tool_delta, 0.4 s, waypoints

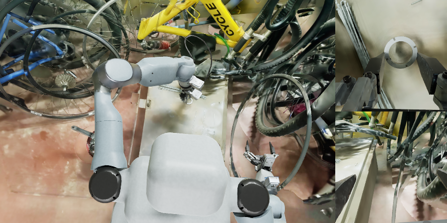R 428 1107 244, 8 31 95, 100 -1 -8, 101. L 123 1226 494, 14 99 -9, -57 0 -82, 40. Camera 1526, 1 94 33, 100 -1 0

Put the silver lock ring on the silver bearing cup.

R500500500500500500500 L400612466502500487489
